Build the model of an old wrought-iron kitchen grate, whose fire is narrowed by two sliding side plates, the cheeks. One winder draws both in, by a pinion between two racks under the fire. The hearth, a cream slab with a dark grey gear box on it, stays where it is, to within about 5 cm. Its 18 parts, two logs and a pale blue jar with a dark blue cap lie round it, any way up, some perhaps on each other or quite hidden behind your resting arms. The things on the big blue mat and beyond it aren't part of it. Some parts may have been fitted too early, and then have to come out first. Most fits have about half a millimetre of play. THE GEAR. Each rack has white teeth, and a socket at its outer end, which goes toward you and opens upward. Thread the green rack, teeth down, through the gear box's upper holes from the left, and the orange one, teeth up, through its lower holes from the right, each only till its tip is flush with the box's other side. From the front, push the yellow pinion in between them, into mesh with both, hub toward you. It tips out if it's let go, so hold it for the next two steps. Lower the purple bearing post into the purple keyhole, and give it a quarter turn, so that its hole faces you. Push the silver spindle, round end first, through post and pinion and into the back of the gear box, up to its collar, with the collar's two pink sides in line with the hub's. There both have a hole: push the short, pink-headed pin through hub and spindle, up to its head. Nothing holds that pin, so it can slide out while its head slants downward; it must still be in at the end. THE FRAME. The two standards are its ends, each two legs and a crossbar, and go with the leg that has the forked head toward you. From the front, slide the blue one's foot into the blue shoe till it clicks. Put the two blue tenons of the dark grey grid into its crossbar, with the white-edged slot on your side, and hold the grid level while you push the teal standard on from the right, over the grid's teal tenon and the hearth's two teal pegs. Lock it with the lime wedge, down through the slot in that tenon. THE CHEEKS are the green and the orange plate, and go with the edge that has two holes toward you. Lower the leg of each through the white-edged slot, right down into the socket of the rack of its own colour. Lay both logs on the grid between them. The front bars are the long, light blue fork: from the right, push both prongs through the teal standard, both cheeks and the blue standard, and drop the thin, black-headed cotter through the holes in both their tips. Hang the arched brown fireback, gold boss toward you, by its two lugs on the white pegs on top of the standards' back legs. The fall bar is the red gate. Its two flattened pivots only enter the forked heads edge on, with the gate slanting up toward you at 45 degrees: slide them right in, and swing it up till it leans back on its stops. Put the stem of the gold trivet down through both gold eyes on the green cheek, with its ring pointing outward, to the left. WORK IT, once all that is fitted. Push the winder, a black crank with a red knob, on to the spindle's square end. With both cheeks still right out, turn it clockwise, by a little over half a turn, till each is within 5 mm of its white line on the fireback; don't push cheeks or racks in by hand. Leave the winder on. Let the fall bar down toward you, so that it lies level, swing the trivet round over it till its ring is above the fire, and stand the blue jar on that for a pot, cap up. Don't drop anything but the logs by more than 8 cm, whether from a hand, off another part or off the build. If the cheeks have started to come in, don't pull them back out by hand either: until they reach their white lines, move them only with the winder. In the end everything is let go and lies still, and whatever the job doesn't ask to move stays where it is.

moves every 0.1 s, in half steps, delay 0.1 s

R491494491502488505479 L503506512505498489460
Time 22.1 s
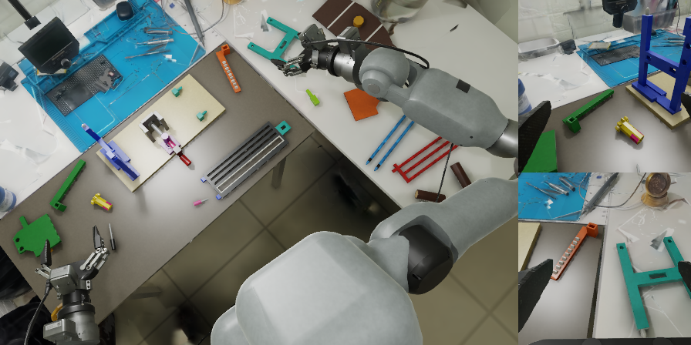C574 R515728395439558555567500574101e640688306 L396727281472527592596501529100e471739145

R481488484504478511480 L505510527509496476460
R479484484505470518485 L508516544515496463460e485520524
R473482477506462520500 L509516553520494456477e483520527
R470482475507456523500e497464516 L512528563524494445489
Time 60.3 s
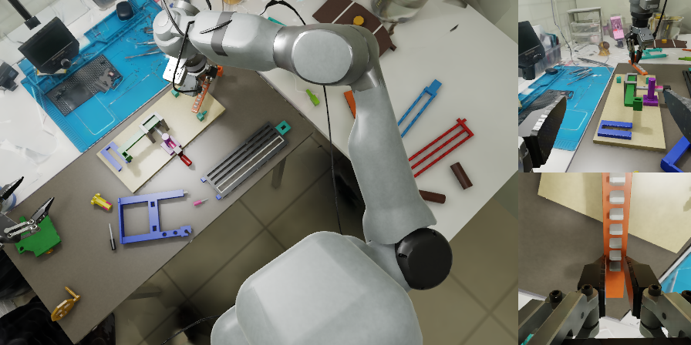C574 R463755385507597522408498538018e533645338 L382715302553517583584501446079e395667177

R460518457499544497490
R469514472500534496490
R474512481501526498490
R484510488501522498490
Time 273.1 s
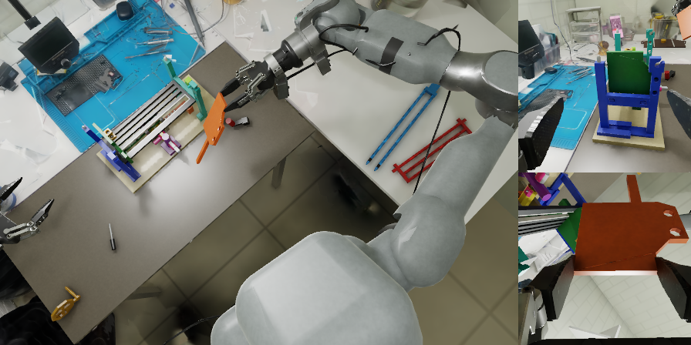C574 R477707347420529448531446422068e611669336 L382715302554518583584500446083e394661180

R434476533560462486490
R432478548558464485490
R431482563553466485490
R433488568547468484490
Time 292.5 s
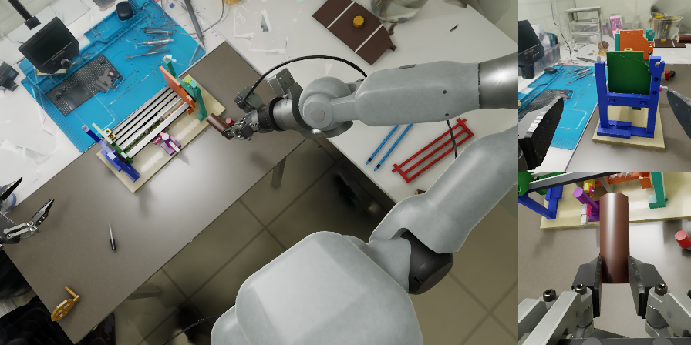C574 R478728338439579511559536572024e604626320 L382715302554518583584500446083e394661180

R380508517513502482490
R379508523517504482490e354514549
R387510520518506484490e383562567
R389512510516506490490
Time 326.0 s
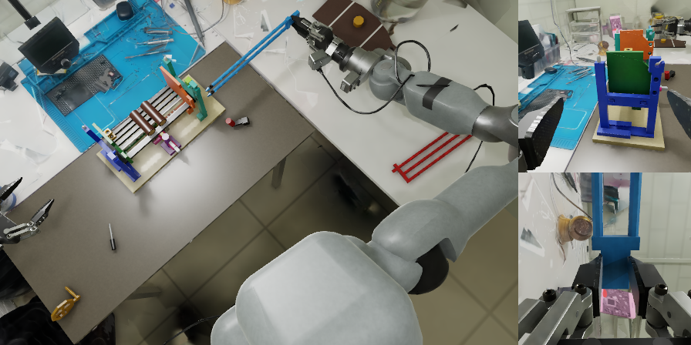C574 R521735421425504566497400502024e634686315 L382715302554518583584500446083e394661180

R489486510504500506490
R497488505
R502490505
R502492505e502508496
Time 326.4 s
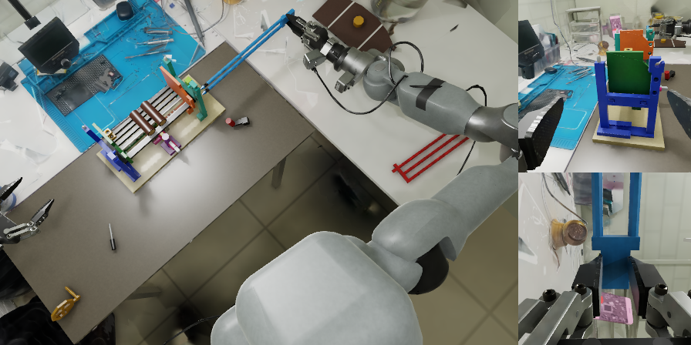C574 R519734422425501566500400500024e632689316 L382715302554518583584500446083e394661180

R502492505
R501496503
hold
hold
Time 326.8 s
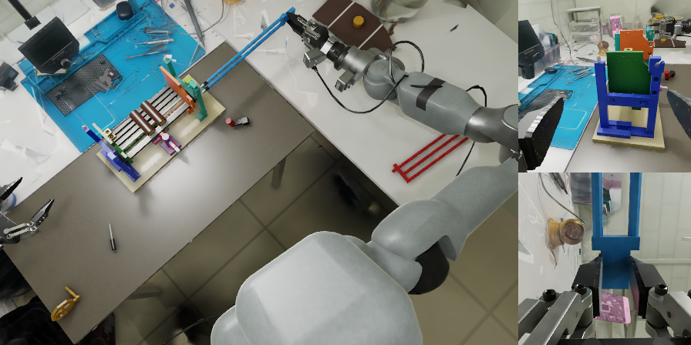C574 R519733422425500566500400500024e632690316 L382715302554518583584500446084e394661180

hold
hold
hold
hold
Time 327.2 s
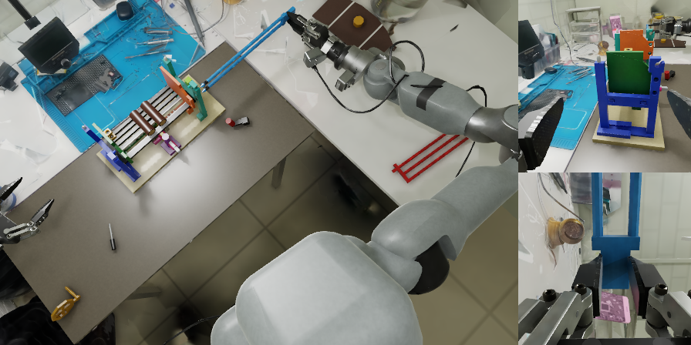C574 R519733423425500566500400500024e633690316 L382715302554518583584500446084e394661180

R500502496501500498490
R501506489
R499504488
R498502490
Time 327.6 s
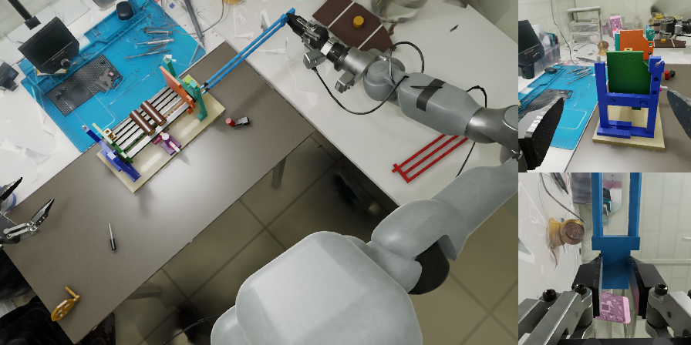C574 R519733422425500566500400500024e633690315 L382715302554518583584500446084e394661180

R494500493
R494500493
R494502493
R494502493
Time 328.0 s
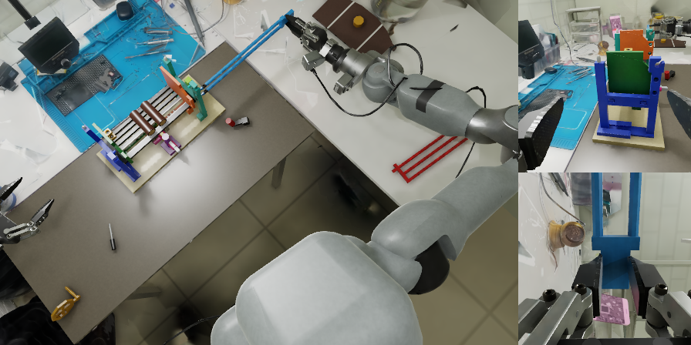C574 R518733420425500566500400499024e633690315 L382715302554518583584500446084e394661180

R495504491
R495504491
R493504490
R490502489
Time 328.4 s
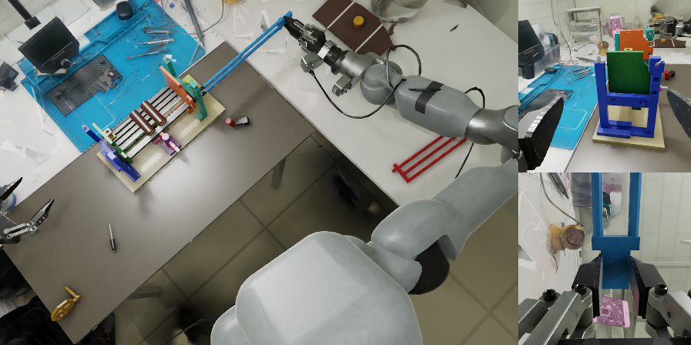C574 R517733419425500566500400499024e633690315 L382715302554518583584500446084e394661180

R493502490
R492504489
R492504489
R493504492
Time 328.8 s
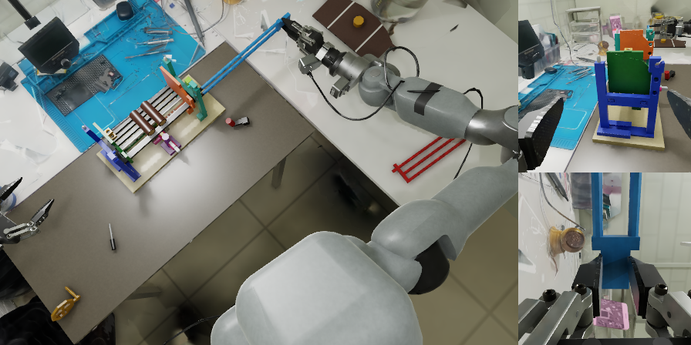C574 R516733418425500567500400499024e633690315 L382715302554518583584500446084e394661180

R491504491
R490504489
R492504489
R493504490
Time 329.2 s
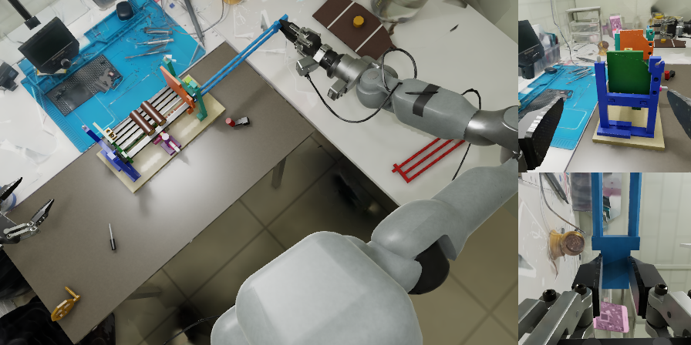C574 R514733416425500567500400499024e633690315 L382715302554518583584500446084e394661180

R495504491
R493504492
R493504492
R492504489
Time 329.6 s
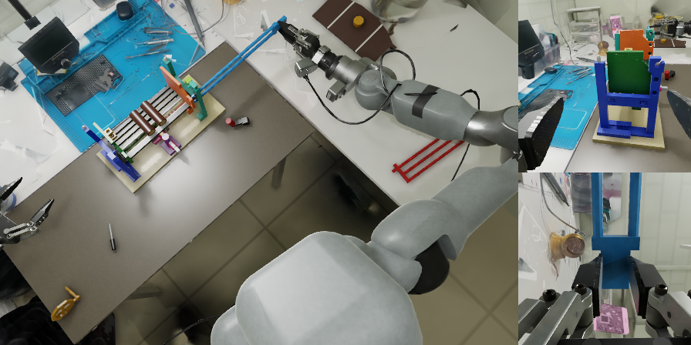C574 R513733415425500567500400499024e633690315 L382715302554518583584500446084e394661180

R491502487
R490504489
R490504489
R491504487
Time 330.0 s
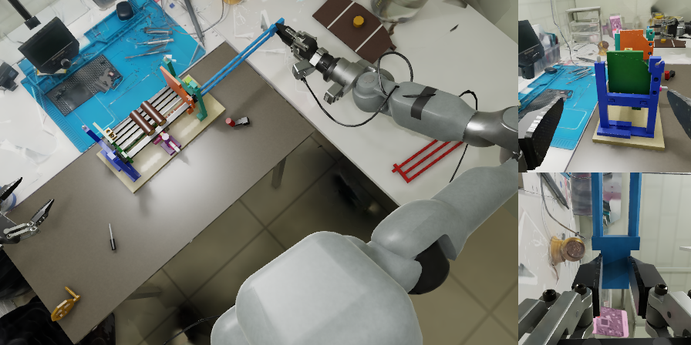C574 R512733414425500567500400499024e633690315 L382715302554518583584500446084e394661180

R489504486
R489504486
R488504488
R490504489
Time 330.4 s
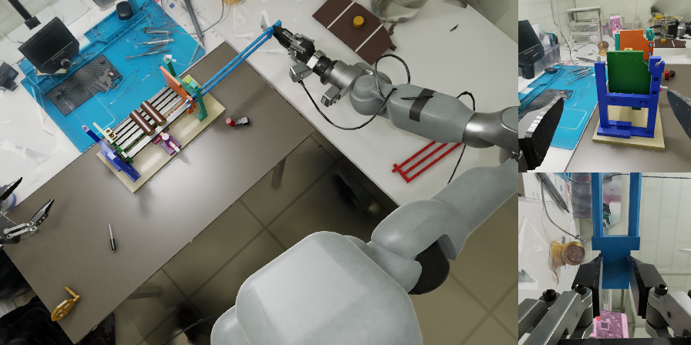C574 R510733412425500567500400499024e633691315 L382715302554518583584500446084e394661180

R490504489
R491504487
R489504486
R488504488
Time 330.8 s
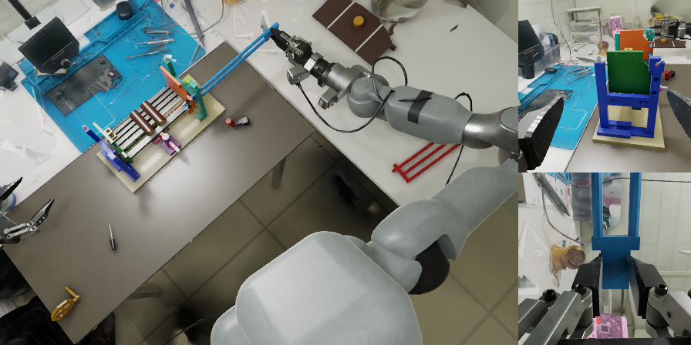C574 R508733410425500567500400499024e632691316 L382715302554518583584500446084e394661180

R488504488
R490504489
R489504486
R489504486
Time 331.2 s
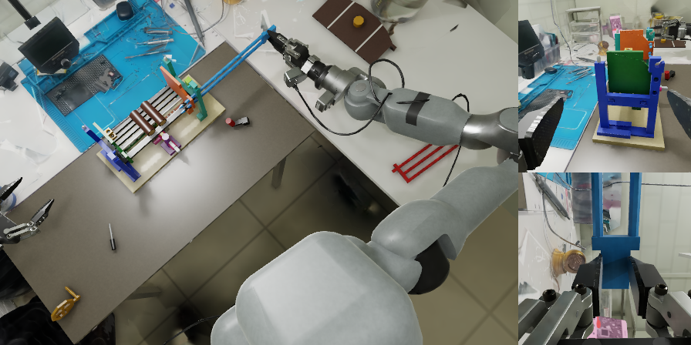C574 R506733408425500567500400499024e632692316 L382715302554518583584500446084e394661180

R491504487
R491504487
R489504486
R489504486
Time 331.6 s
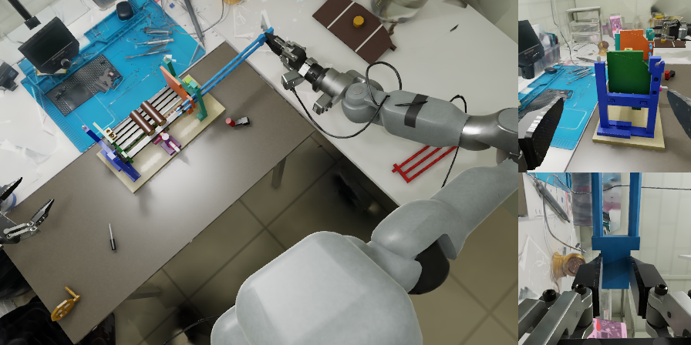C574 R504733407425500567500400499024e632692316 L382715302554518583584500446084e394661180

R489504486
R489504486
R490504489
R490504489
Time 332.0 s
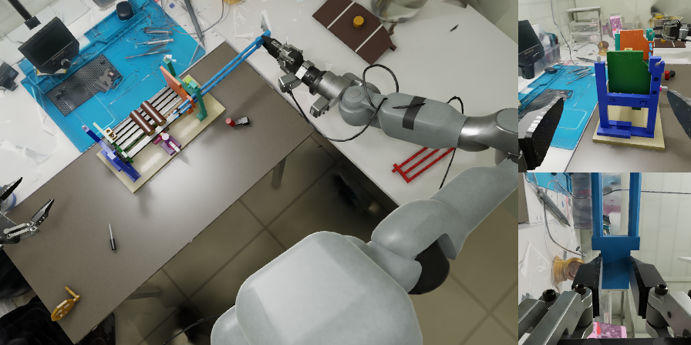C574 R502733405425500567500400499024e632693316 L382715302554518583584500446084e394661180

R489504486
R489504486
R489504486
R488504488
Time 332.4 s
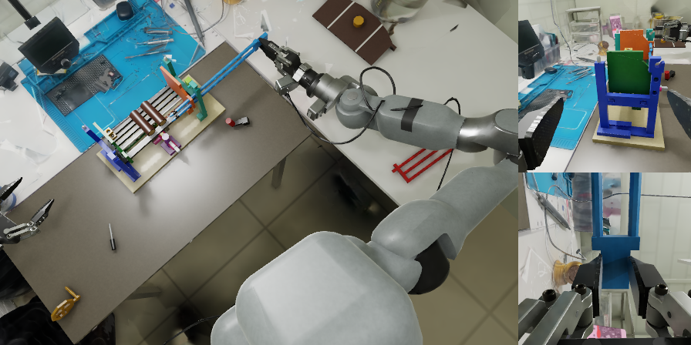C574 R501733403425500567500400499024e631694316 L382715302554518583584500446084e394661180

R488504488
R489504486
R489504486
R491504487
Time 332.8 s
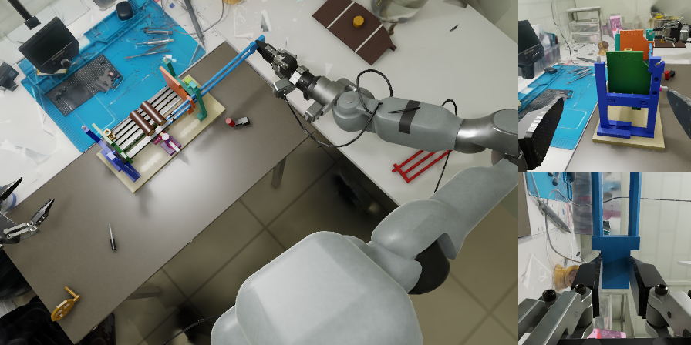C574 R499733401425500567500400499024e631695316 L382715302554518583584500446084e394661180

R490504489
R488504488
R488504488
R491502487
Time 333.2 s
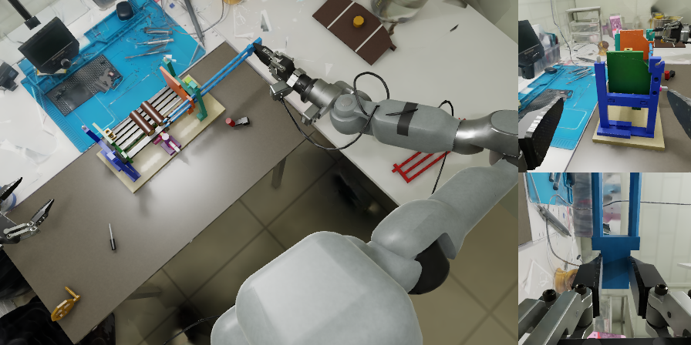C574 R497733399425500567500400499024e630696317 L382715302554518583584500446084e394661180

R489502486
R491502487
R489504486
R489502486
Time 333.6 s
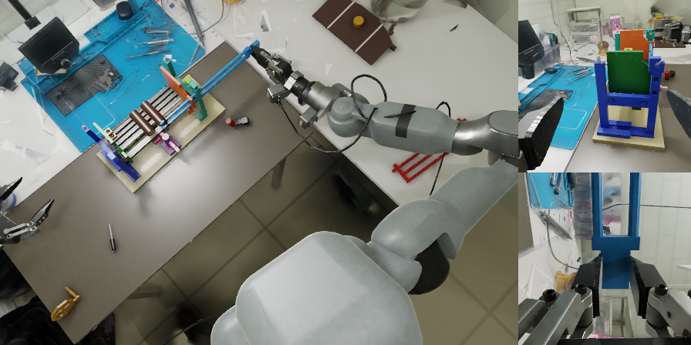C574 R495733397426500567500400499024e630696317 L382715302554518583584500446084e394661180

R489504486
R488502488
R486502487
R488502488
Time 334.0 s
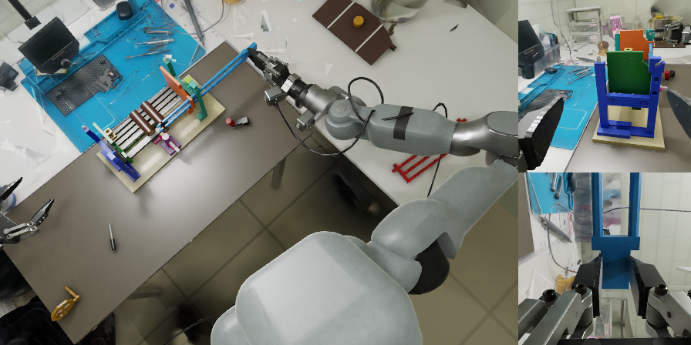C574 R493733396425500567500400499024e629697317 L382715302554518583584500446084e394661180

R493502492
R496502494
R499502497
hold
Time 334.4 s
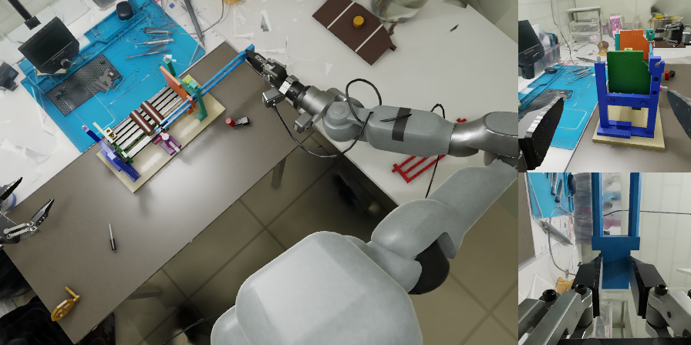C574 R492733395425500567500400499024e629698317 L382715302554518583584500446084e394661180

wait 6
R494502495
R488500492500498500490
R488500492
R490500493
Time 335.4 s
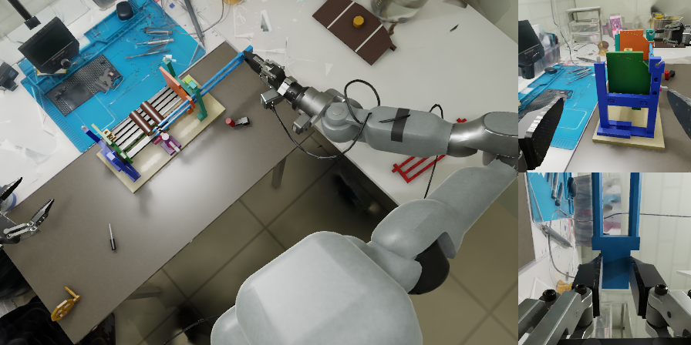C574 R491733394425500566500400499024e629699317 L382715302554518583584500446084e394661180

R491500491
R492500489
R490500489
R488500488
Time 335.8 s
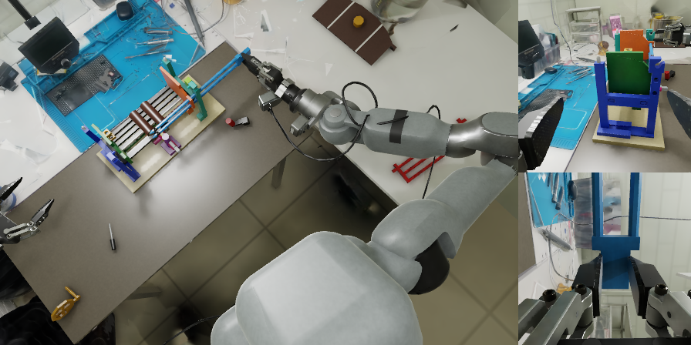C574 R489733392425500566499400499024e628700318 L382715302554518583584500446084e394661180

R491500491
R491500491
R489500490
R489500490
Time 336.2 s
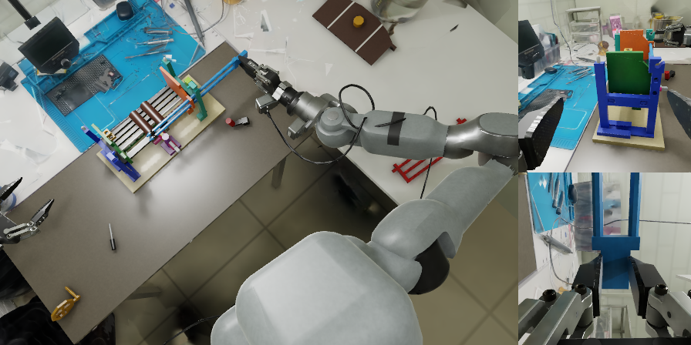C574 R487733390425500566500400499024e627701318 L382715302554518583584500446084e394661180

R491500491
R489500490
R489500490
R489500490
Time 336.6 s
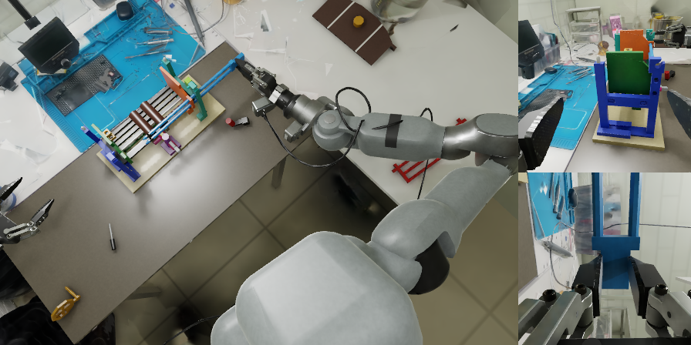C574 R485733388425500566500400499024e627703318 L382715302554518583584500446084e394661180

R491500491
R493500492
R493500492
R490500489
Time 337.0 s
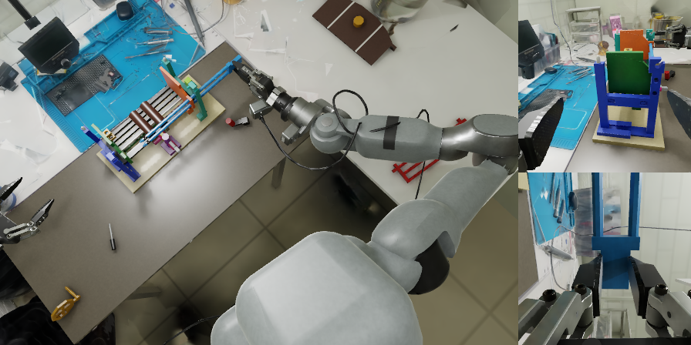C574 R484733386425500566500400499024e626704319 L382715302554518583584500446084e394661180

R490500489
R489500490
R487500490
R489500490
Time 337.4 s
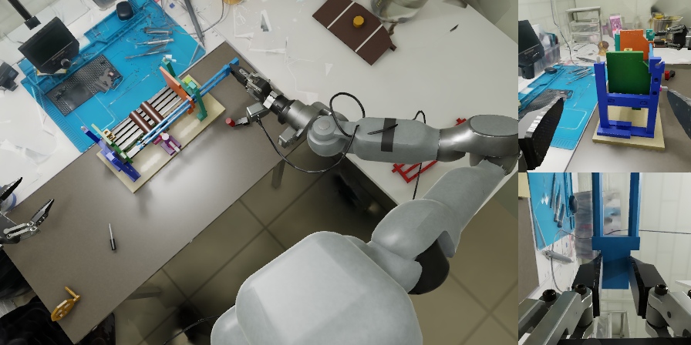C574 R482733384425500566499400499024e625705319 L382715302554518583584500446084e394661180

R491500491
R491500491e497518492
R491500491e497518492
R493502492
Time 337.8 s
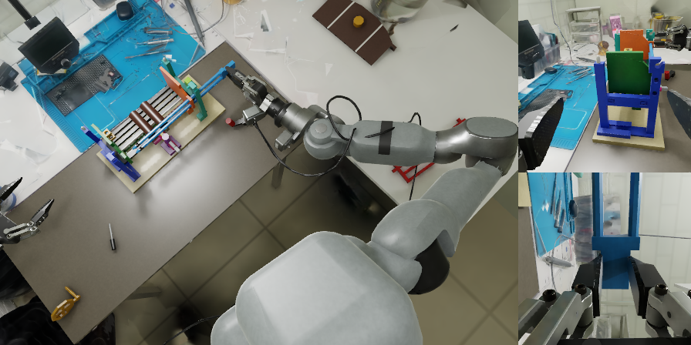C574 R480733382425500566499400499024e624708319 L382715302554518583584500446084e394661180

R491500491
R490500493
R493500492
R491500491
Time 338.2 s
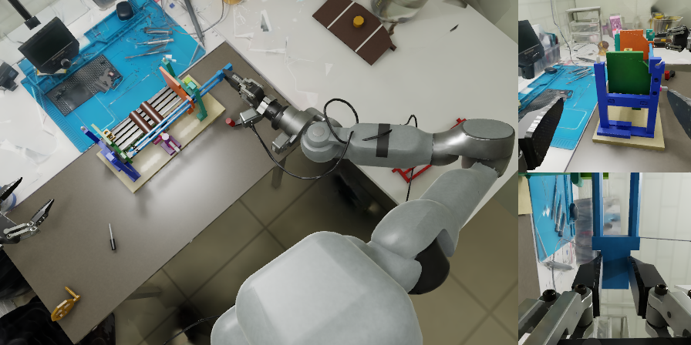C574 R478733381425500566500400499024e623710319 L382715302554518583584500446084e394661180

R493500492
R494500495
R494500495e498518490
R494500495e498520490
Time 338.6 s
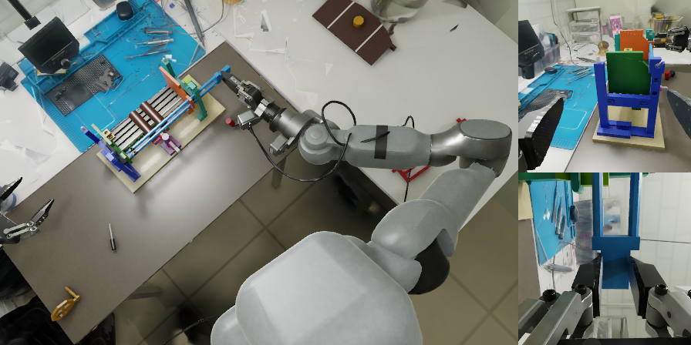C574 R476733379425500566499400499024e622711319 L382715302554518583584500446084e394661180

R497502496
R494502493
R491502491
R493504492
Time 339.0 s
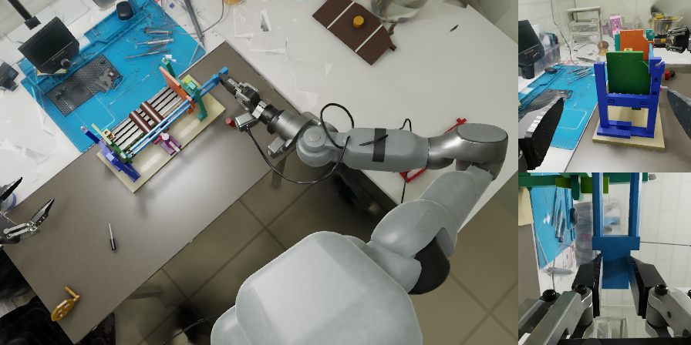C574 R475733378425500566500400499024e621714318 L382715302554518583584500446084e394661180

R493504492
R491504491e496520489
R491504491e497522488
R495504496
